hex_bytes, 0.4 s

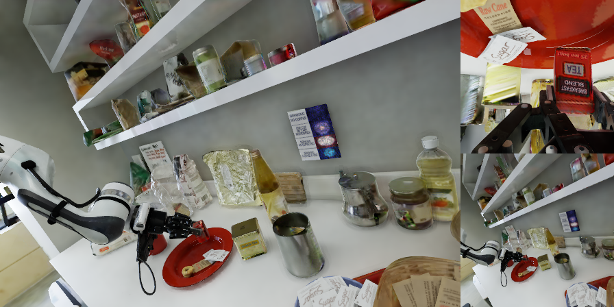R -276 387 687, 81 58 11, -13 0 99, 38. Camera 477, -10 25 96, 93 37 0

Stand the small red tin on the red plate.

80E8057FC800800800FFE
